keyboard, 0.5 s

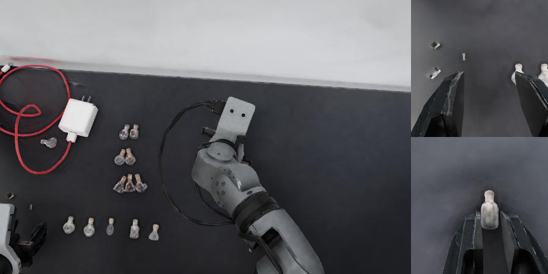R 50 751 228, 22 80 55, 93 -1 -36, 18. L -294 695 56, 5 79 61, 100 -1 -7, 45. Camera 763, 0 96 29, 100 0 0

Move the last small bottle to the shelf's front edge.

R> a1 f1 s2 q1 x18
